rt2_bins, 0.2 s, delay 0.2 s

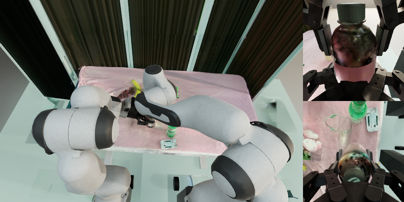R 390 70 265, 0 0 -100, -100 -6 0, 58. L 390 61 210, 6 -94 -35, -100 -6 0, 60. Camera -115 42 1098, 57 3 -82, 9 -100 2

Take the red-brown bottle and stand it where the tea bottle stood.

0 128 128 127 128 127 128 0 128 128 128 128 128 128 194
